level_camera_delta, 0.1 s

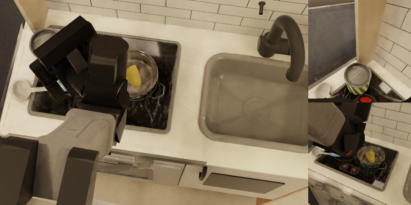R -163 808 325, -59 43 68, 75 -1 66, 73. Camera 876, 0 96 29, 100 0 0

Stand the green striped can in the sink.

R486509517501501500501
